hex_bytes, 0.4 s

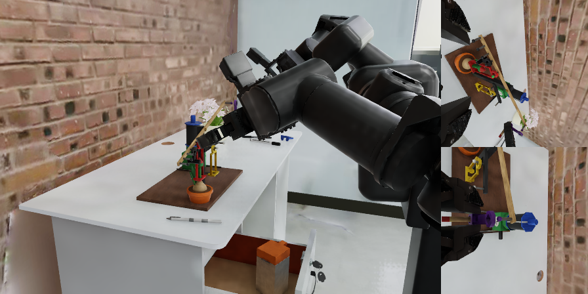R 52 223 1151, -68 70 24, 34 1 94, 18. L -8 201 831, -44 43 79, 78 -25 57, 82. Camera 423, 0 27 96, 100 0 0

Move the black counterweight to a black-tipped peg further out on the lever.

800800800800800800FFF79A85B8358617C176300C
